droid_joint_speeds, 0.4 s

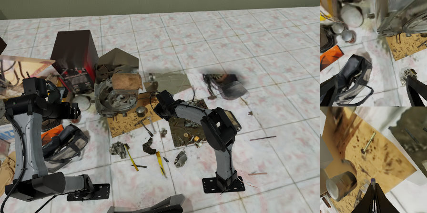R joints 36 115 81 -22 -2 72, 404 -31 59, 43 35 -83, -45 -71 -54, 4. L joints 12 77 99 -85 6 12, 275 369 299, 46 -1 -89, -3 -100 0, 98. Camera -151 -30 929, 57 -1 -82, -5 -100 -2

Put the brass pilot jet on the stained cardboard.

[0.12, 0.14, 0.03, 0.31, 0.34, 0.70, 1.00, 0.00, 0.00, 0.00, 0.00, 0.00, 0.00, 0.00]
